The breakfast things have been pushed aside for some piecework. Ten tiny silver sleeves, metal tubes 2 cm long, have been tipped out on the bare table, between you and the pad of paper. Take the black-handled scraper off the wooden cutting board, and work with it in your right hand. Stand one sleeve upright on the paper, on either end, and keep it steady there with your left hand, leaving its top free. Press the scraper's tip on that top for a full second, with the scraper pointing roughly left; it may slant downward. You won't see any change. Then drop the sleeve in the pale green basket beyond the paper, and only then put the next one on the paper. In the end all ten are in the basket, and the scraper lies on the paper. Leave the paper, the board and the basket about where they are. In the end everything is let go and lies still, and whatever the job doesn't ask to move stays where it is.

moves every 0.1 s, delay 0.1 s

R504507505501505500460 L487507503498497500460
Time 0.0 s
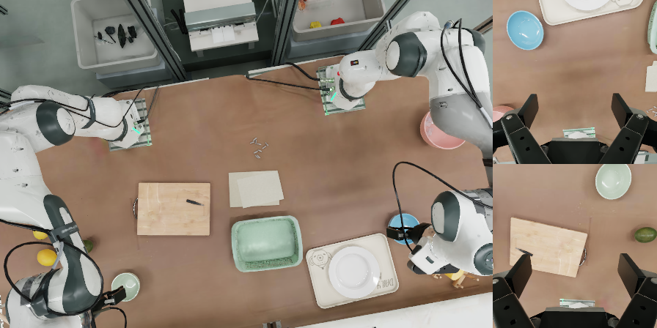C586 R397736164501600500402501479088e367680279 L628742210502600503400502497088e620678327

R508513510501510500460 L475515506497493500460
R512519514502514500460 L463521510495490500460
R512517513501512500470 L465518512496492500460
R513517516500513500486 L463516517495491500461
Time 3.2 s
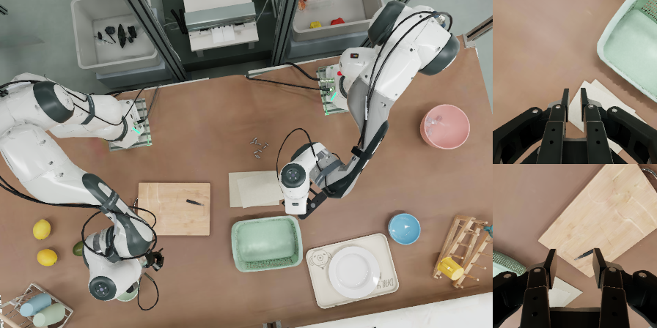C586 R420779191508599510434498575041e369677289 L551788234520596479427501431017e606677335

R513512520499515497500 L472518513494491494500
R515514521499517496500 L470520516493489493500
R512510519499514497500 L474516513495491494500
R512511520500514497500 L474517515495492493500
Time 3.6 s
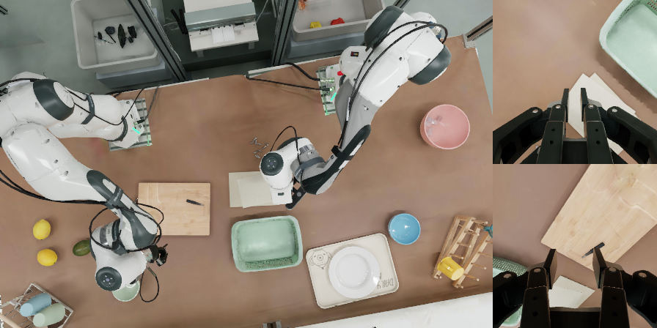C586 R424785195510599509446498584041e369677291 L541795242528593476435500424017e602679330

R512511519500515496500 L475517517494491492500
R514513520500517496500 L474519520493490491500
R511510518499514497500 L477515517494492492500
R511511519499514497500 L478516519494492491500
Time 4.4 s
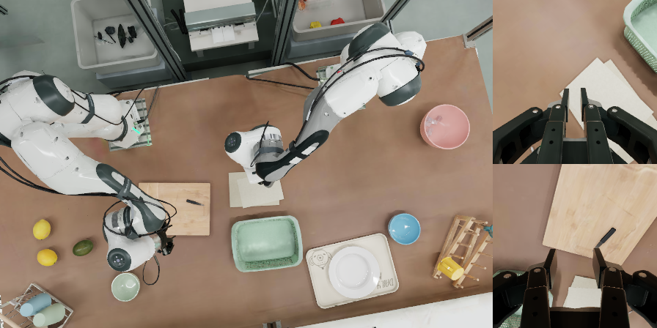C586 R430796202516599506471499596041e370676292 L530807258547584473448501414017e591686321

R511510519499516497500 L483517524493492490500
R513512520499517496500 L483518527492491488500
R510509518499514497500 L484515521493494490500
R510510518499514497500 L483516522493494489500
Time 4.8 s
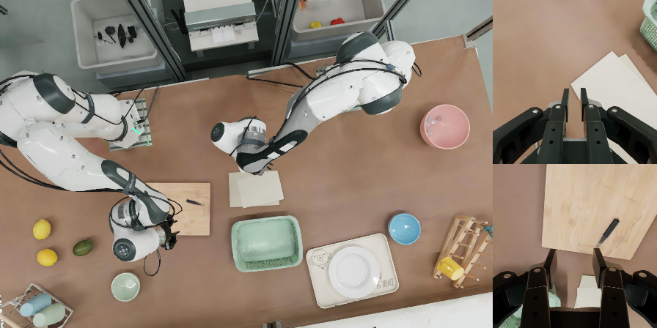C586 R433802206518598504485499599041e370676293 L526813268557578473455501411017e582692317

R510511518499516497500 L484518523493493489500
R512513519499517496500 L485519526493492487500
R510510517499514497500 L486516520494494489500e460530504
R510513517499514497500 L484517523494493489500e457533509
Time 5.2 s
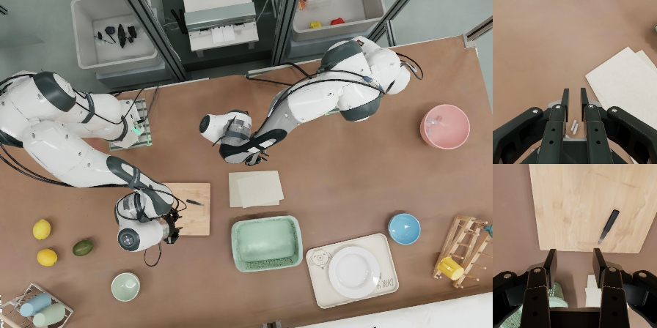C586 R436807209520598501499499600041e371676293 L523819277566570473461502408017e572700316

R511515517499515497500 L484517527494492488500
R512519518499517497500 L484517535494490487500
R511517516499514497500 L485515531496491490500
R512524518500514497500 L485521530497491490500e460541519
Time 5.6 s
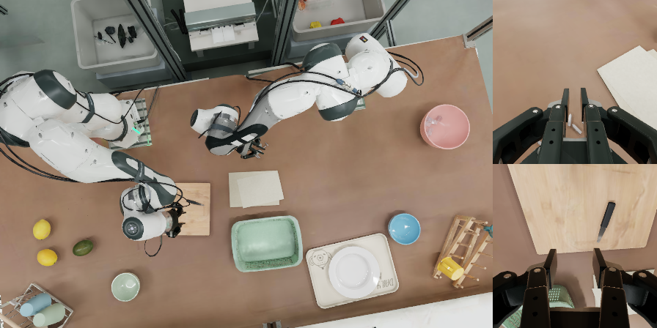C586 R438812214521598497513500599041e372677293 L520824286575560472466500406017e561709320

R513530520500514497500 L487526529497491489500e458545527
R512529518500513497500 L488521523497492490500
R510532518500510498500 L489521516497495493500
R508530516500507498500 L491520510498496495500
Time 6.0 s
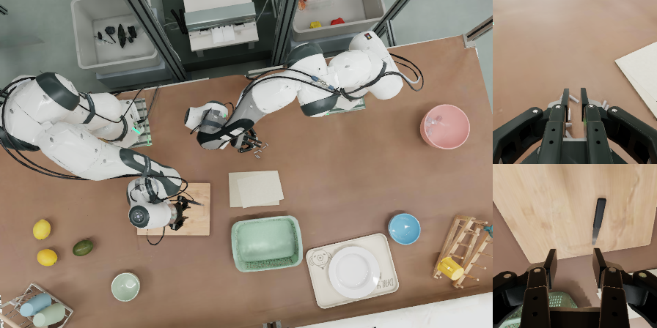C586 R440819218522597495523500597041e374677291 L518831292581553475471500404017e552718325

R507527514500505499500 L495517504499496497500e484522517
R505519511500504499500 L498510501500495498500e488514518
R505516509500503499500 L497503500500497499500
R505513508 L494500501
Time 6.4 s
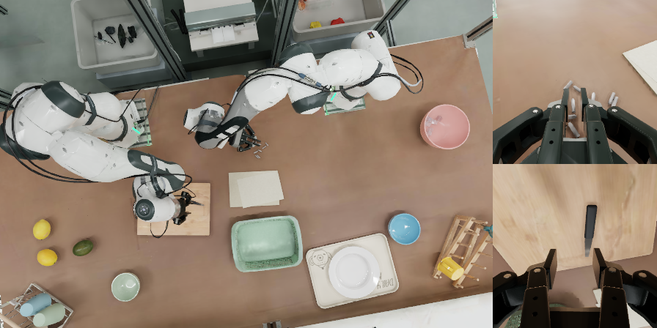C586 R441827222522597494526500597041e378679285 L518837294584549477474499403017e547725329

R505512508 L494499503
R504511509 L495499503e495500517
R504510508 L496500502e495501519
R503509508 L497499500
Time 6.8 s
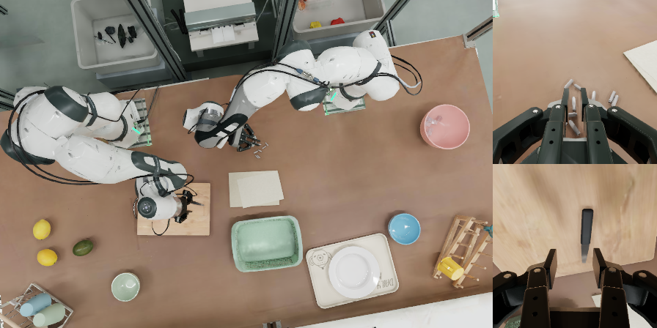C586 R442831223522597494527500596041e379680283 L517837294584550479475500403017e546726332

R503509507 L497498501
R503509507 L498500502
R503506506 Le497501511
R503504505 L502501499e498501510
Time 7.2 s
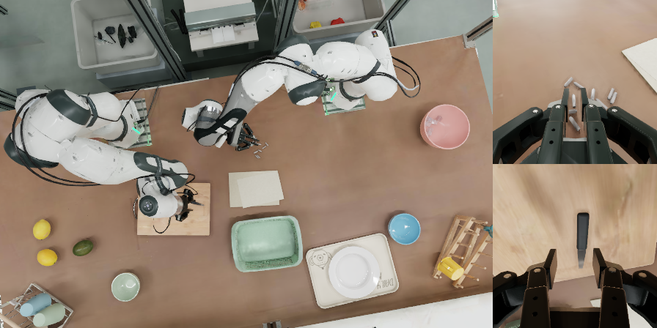C586 R442833224522597494528499596041e380681281 L516836295584550478474500403017e545726336

R502501504 L502501498
R502500503 L501501500
R502499503 L501502502
R502499503 L502502501
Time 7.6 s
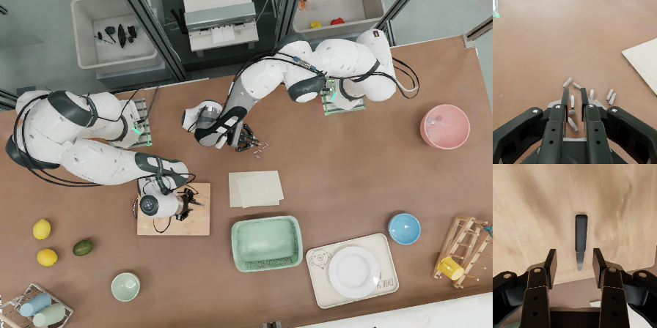C586 R442834224522597494528499596041e381682280 L516836294584550478474500403017e544726338

R501499503
R500500502
hold
hold
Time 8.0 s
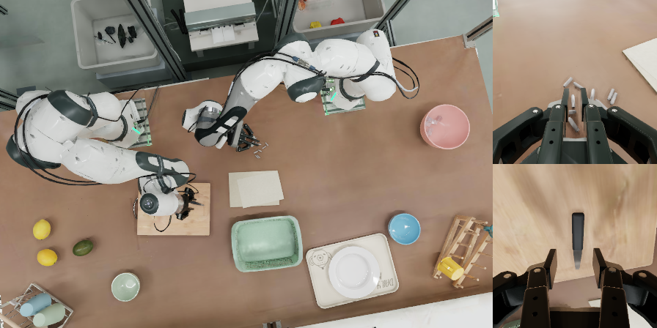C586 R443834225523597493528500596041e381682281 L516837294584550478474500403017e544726338

hold
hold
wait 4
R499502501501500503500
R498504503502500507500
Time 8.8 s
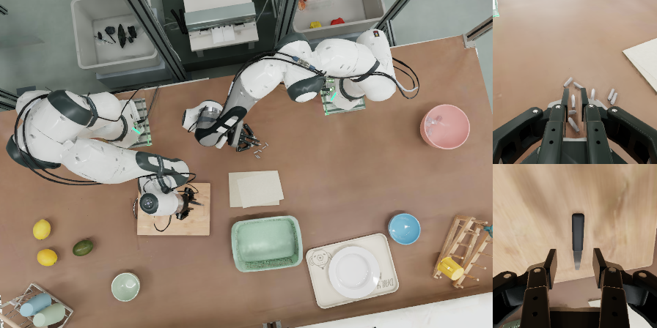C586 R443834225523597493528500596041e381682281 L516837294584550478474500403017e544726338

R498506504503500509500
R498508504503501510500
R499508502503501509500
R499507499503501507500
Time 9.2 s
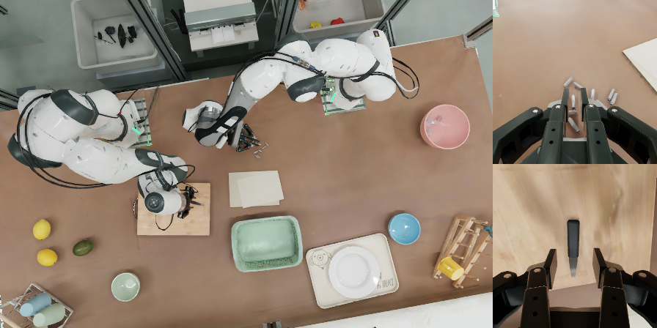C586 R442835227516599495527501596041e382682281 L516837294584550478474500403017e544726338

R500508497503501505500
R500510495502501503500
R499510495502501503500
R499510495501501503500
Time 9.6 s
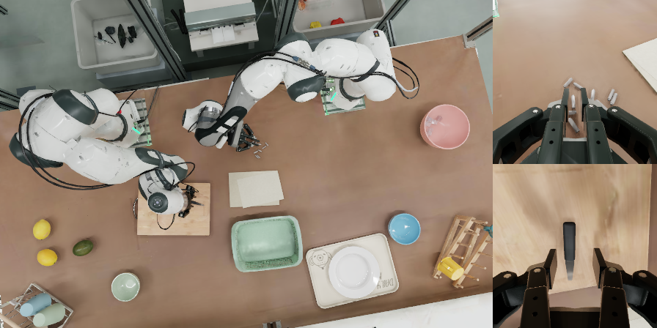C586 R442836228514599496527500596041e383682281 L516837294584550478474500403017e544726338

R500509494
R501509493
R502508493
R502509493
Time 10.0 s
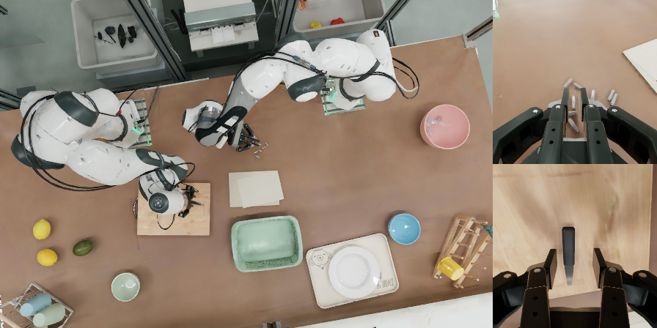C586 R441838228513599497527500596041e384683280 L516836294584550478474500403017e544726338

R502509493
R502509493
R502509493
R502509493
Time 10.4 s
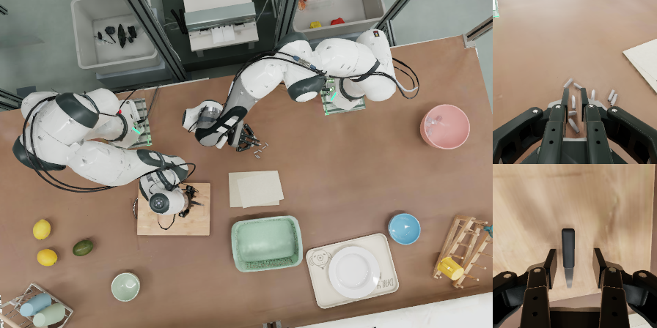C586 R441839228513599497527500596041e384683279 L516837294584550478474500403017e544726338

R502509493
R502509493
R502509493
R502509493
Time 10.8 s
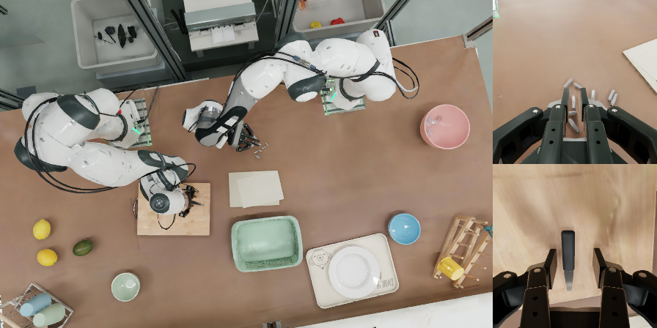C586 R441840228513599497527500596041e385684279 L516837294584550478474500403017e544726338

R502509493
R502509493
R502509494
R500500500500500500500
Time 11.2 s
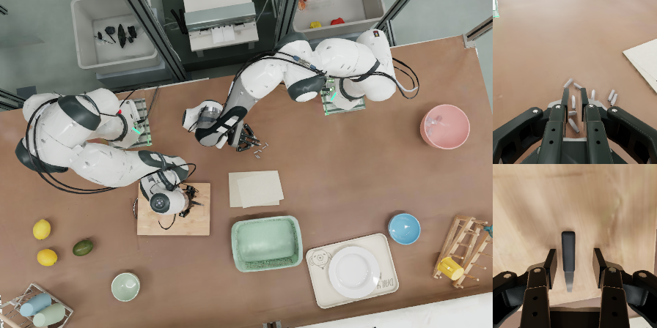C586 R441840228513599497527500596041e385684278 L516837294584550478474500403017e544726338

hold
hold
hold
R497500498
R497500498
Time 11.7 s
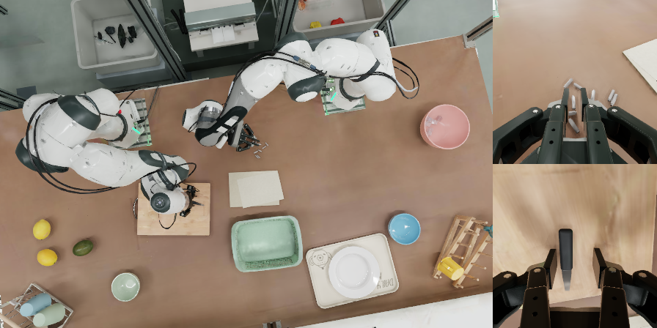C586 R442840228513599497527500596041e385684278 L516837294584550478474500403017e544726338

R498498498500501501500 L502504500
R499496499500501502500 L504507500
R500495500 L505508500
R499495497 L506509500e496504512
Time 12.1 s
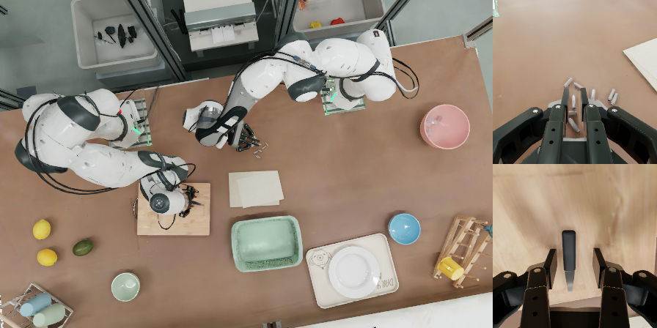C586 R442840228513599496528500596041e385684278 L516837294584550478474500403017e544726338

R499495495 L505510499e496505515
R499495494 L504508498
R500496494500501502484 L502508498
R500498494501501502484 L501509499
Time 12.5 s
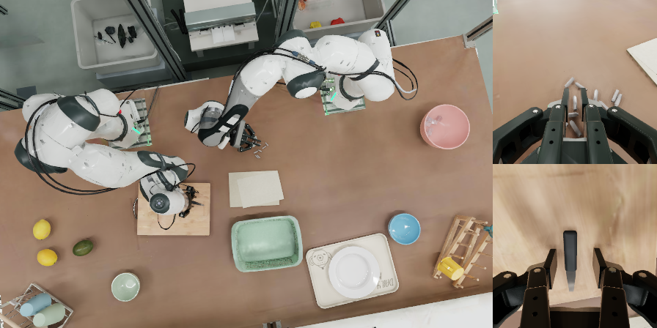C586 R441840227513599496528500596040e385684278 L518839295583551478475500403017e544726341

R500498496501500502485 L501509498e494511513
R500499497 L501509497e494512515
R500500498 L501507496
R500500498 L500506498
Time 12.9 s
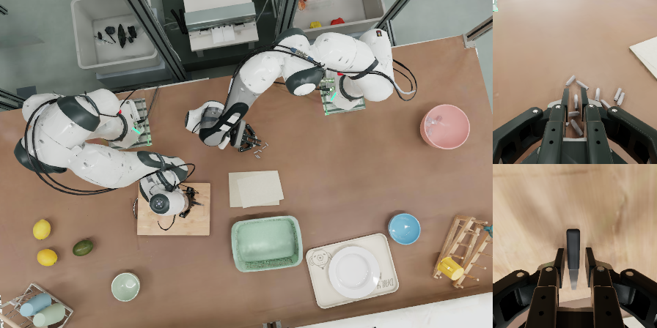C586 R441840227513599496528500596025e385684278 L518840295583551479475501403017e543727343

R500500498 L500505499
R500500497 L500504498
R501499497 L500504497
R502499498 L500504497
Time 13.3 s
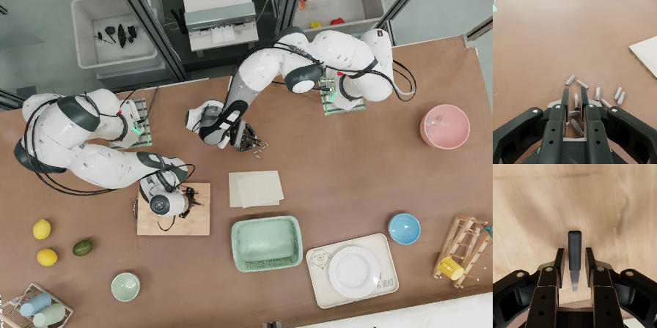C586 R441839226512599497528500596025e385684278 L518841295584550478475500403017e543727345

R503500500 L499503499
R502501502 L498502500
R501501502 L497500500
L497499500
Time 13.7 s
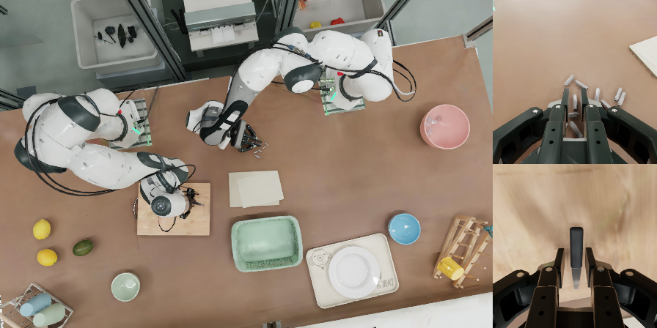C586 R442839226511599497528500596025e385684278 L519842294584550478474500403017e542728345

L497499499
hold
hold
hold
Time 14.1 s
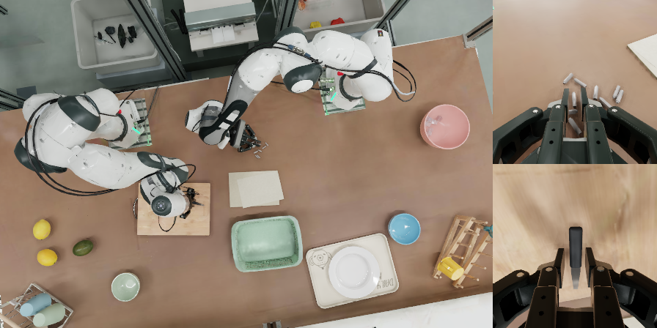C586 R442839226511599497528500596025e385684278 L518842294583550477474500403017e542728345

hold
hold
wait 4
L501501501
L502503501
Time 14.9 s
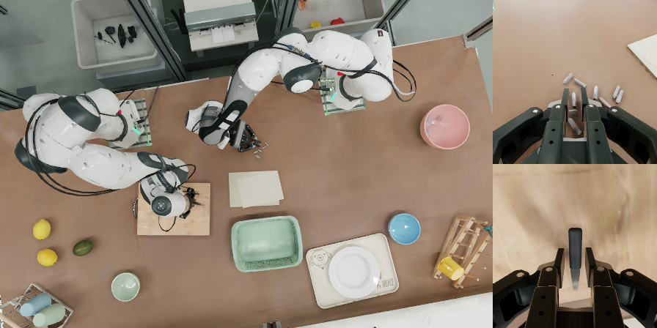C586 R441839226511599497528500596025e385684278 L518842294584550478474500403017e542729345

L502504501
L502505501e498504510
L502505501e498504510
L501503499
L499503500
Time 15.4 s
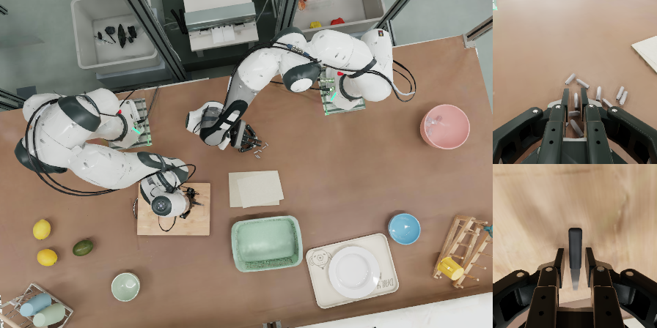C586 R441839226511599497528500596025e385684278 L519842294584549479476501403017e542730346

L498503500
L499503500
L499503499
L499503499
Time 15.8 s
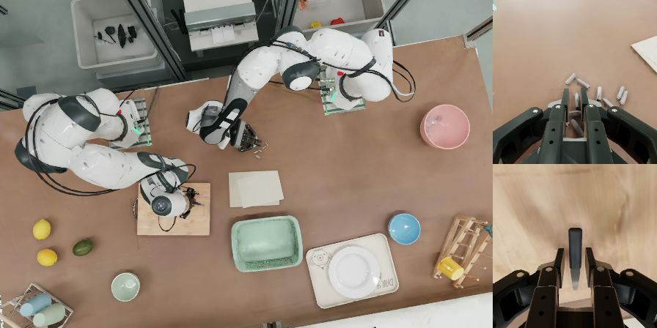C586 R441839226511599497528500596025e385684278 L519842295584549478475500403017e542730348

L499503499
L500503499
L500503499
L501503499
R500500499500500500475 L501503499
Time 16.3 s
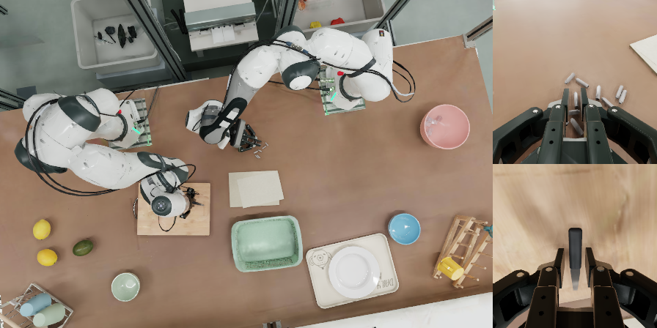C586 R441839226511599497528500596025e385684278 L518842295584549478474500403017e542730348

R500500499500500500475 L501503499
R500500499500500500475 L501503500
R500500499500500500488 L501503500
R500500499500500500488 L501503500
